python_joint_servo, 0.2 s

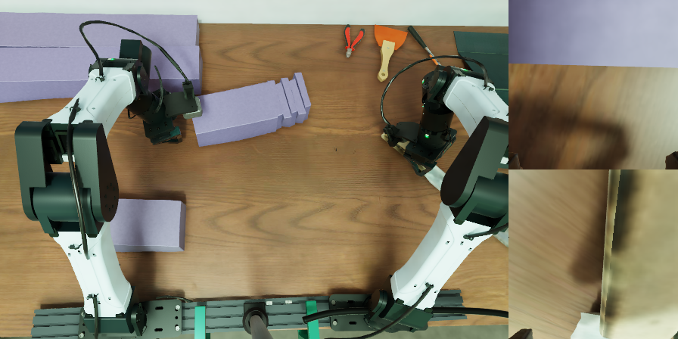R joints -16 128 93 -70 20 -60, 324 -415 34, -37 -27 -89, 69 -72 -7, 55. L joints -4 125 92 -52 19 74, 424 186 38, 6 -29 -95, -97 -24 1, 61. Camera 64 30 785, 32 -4 -95, -3 -100 4
right.servo_j([-0.281, 2.232, 1.619, -1.217, 0.350, -1.051])
right.gripper.move(0.055)
left.servo_j([-0.065, 2.179, 1.603, -0.912, 0.324, 1.284])
left.gripper.move(0.061)

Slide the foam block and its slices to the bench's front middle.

right.servo_j([-0.281, 2.191, 1.652, -1.228, 0.350, -1.050])
left.gripper.move(0.062)
